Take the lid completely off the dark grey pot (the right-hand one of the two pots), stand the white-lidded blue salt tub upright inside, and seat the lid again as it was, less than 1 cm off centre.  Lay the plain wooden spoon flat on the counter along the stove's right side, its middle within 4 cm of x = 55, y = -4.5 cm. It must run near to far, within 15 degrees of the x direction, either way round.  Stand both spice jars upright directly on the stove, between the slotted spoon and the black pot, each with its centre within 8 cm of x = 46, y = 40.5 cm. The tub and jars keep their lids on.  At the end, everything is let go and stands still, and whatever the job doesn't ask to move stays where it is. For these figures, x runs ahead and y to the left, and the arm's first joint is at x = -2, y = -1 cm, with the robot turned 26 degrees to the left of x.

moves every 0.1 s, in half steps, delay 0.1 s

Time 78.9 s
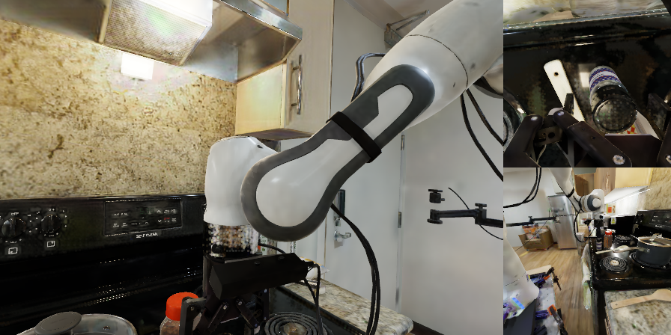C500 R489581354500600500414500450085e594460333

R527324488
R535350485
R539378484
R532422488
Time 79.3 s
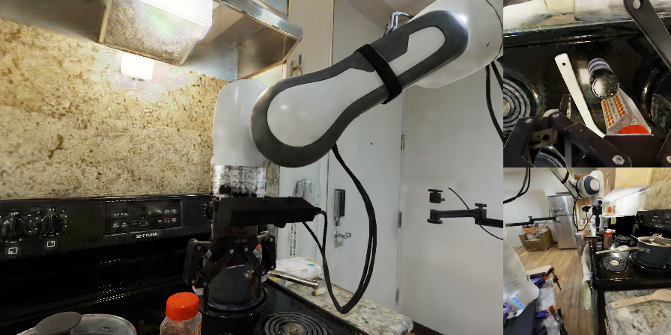C500 R491561353499600500414499449088e603456330

R521454494
R514474497
R512484498
R512484498
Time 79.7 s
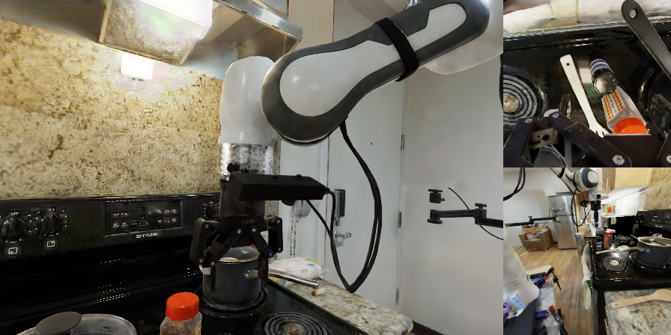C500 R493553352498600500414498449088e608454329

R510484498
R508484499
R504484499
R502486499
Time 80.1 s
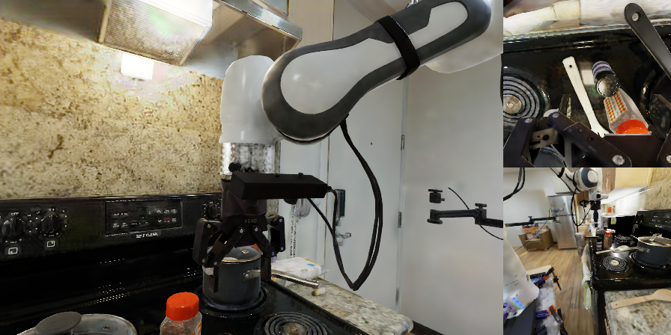C500 R495553351500600500414500449088e609454329

R500492500
hold
R499502503
R498504505
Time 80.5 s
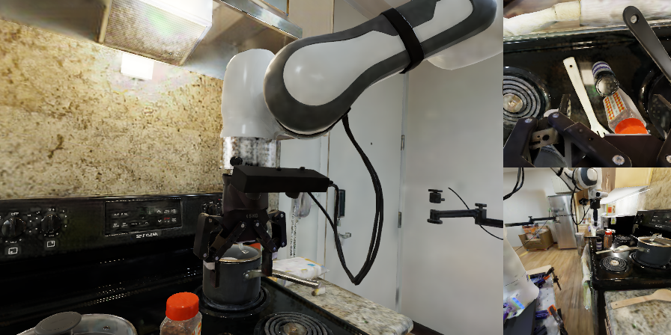C500 R495551351500600500414500449088e610454329

R498502505
R497502503
R499502503
R498502501
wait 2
